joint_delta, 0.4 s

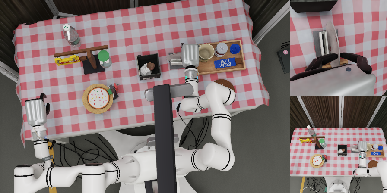R joints 68 -96 -4 -83 -10 85 -24, 513 -213 119, 32 15 -93, 94 -12 31, 4, tips 2 85 125, 4 115 131, -8 89 82, -26 88 79, -46 93 78. L joints -8 -67 -1 -88 81 88 5, 352 436 215, 52 -25 -81, 85 9 52, 25, tips -3 71 131, -1 119 138, 9 85 83, 27 86 78, 45 93 75. Camera 37 37 1814, 17 -2 -99, -14 -99 0

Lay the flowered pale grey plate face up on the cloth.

R517553515432514510483496i500501500m500500500l500500500 L500500500500500500500505t500501500i500500500l500500500
